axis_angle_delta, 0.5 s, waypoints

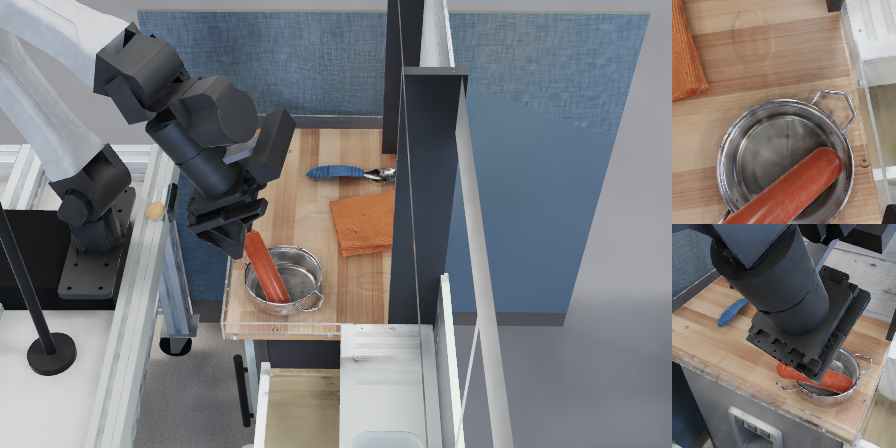R 201 -76 80, 52 -8 -85, -17 -99 -1, 42. Camera 329 -830 881, -1 70 -72, 100 1 0

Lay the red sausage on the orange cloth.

position: 2.0 -0.9 0.2; rotation: -0.01 0.03 -1.00 32.6; gripper: 4.1
